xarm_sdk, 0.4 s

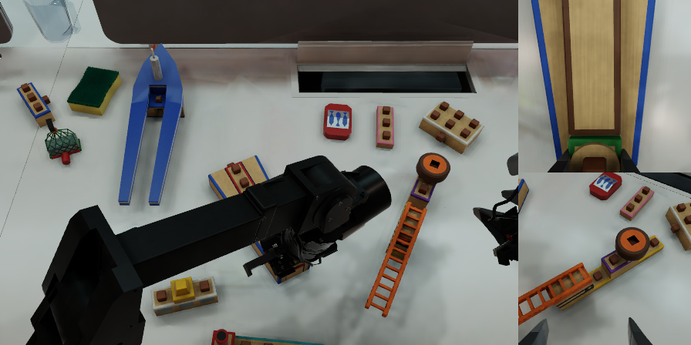R 324 -307 189, 65 40 -65, 53 -85 1, 50. L 310 -49 56, 23 13 -96, 48 -88 0, 30. Camera -3 -8 719, 57 2 -82, 3 -100 0
right.set_servo_cartesian([323.5, -306.6, 189.0, 179.3, -49.6, 32.7])
right.set_gripper_position(482)
left.set_servo_cartesian([310.1, -48.9, 56.5, -179.7, -15.5, 28.4])
left.set_gripper_position(290)

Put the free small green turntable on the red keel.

right.set_servo_cartesian([323.6, -306.6, 188.9, 179.3, -49.6, 32.7])
right.set_gripper_position(494)
left.set_servo_cartesian([303.0, -48.2, 38.3, -177.9, -13.2, 28.0])
left.set_gripper_position(0)
